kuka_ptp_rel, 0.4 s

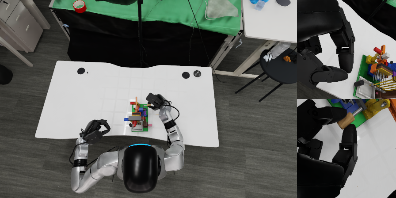R joints -30 -17 22 5 -18 54 22, 332 -41 95, -19 71 -68, 96 -1 -28, 13, tips 5 76 131, 3 97 127, -42 45 65. L joints 37 49 18 -23 -11 -7 -23, 170 194 164, -7 -70 -71, -98 18 -9, 0, tips 17 -83 121, 16 -87 126, -36 -43 61. Camera -3 -33 1091, 36 0 -93, -2 -100 0

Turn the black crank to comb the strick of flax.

R: PTP_REL {A1 2.60, A2 -2.45, A3 1.88, A4 -13.69, A5 -1.58, A6 10.35, A7 2.96}
R: GRIP(0.0)
